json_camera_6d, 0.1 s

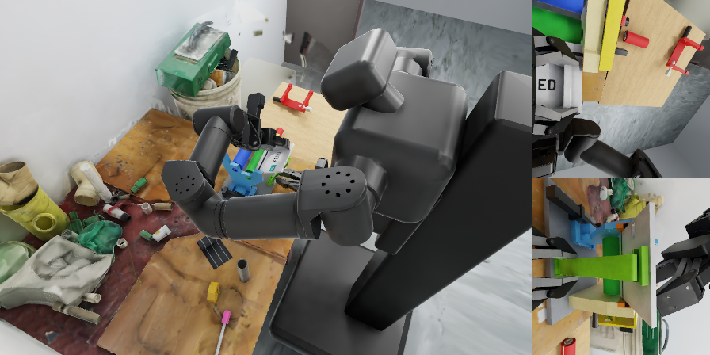R 53 -3 1169, -92 -23 31, 37 -75 54, 26. L 44 -105 1104, 57 16 81, 82 -2 -57, 60. Camera 1028, 0 -58 -82
{"right": {"position": [0.053, -0.003, 1.169], "rotation": [-0.107, -0.616, -0.780, 0.374, -0.752, 0.543], "gripper": 0.026}, "left": {"position": [0.044, -0.105, 1.104], "rotation": [0.073, -0.986, 0.147, 0.820, -0.024, -0.572], "gripper": 0.060}}

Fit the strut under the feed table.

{"right": {"position": [0.049, -0.002, 1.171], "rotation": [-0.125, -0.610, -0.782, 0.374, -0.759, 0.533], "gripper": 0.000}, "left": {"position": [0.044, -0.105, 1.104], "rotation": [0.074, -0.986, 0.147, 0.820, -0.024, -0.572], "gripper": 0.018}}
